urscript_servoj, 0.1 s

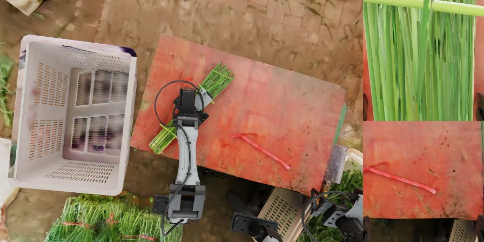R joints -14 76 99 -85 -7 -12, 270 -225 317, 49 1 -87, 0 -100 -1, 98. L joints 11 121 85 -37 14 39, 456 226 26, 32 -19 -93, -50 -86 0, 98. Camera 387 312 953, -1 -6 -100, 25 -97 5
servoj([-0.2393, 1.3253, 1.7310, -1.4780, -0.1246, -0.2104]) # right
rq_move(0) # right
servoj([0.1880, 2.1076, 1.4801, -0.6531, 0.2460, 0.6819]) # left
rq_move(0) # left

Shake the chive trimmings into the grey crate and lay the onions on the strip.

servoj([0.1802, 2.1231, 1.4770, -0.6390, 0.2388, 0.6546]) # left
